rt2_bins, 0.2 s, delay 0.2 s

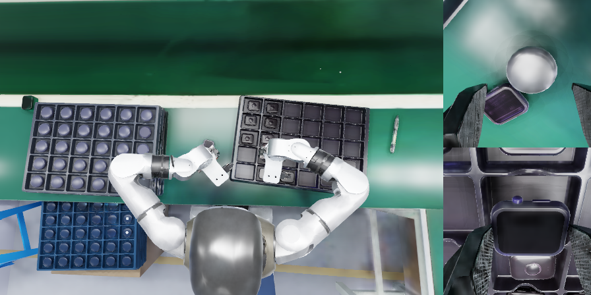R 221 -129 51, -1 0 -100, 10 100 0, 46. L 198 73 60, 3 -6 -100, -66 75 -7, 55. Camera 141 -2 838, 13 5 -99, 2 -100 -4

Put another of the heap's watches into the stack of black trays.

0 128 128 128 128 128 128 144 129 127 122 129 127 128 84
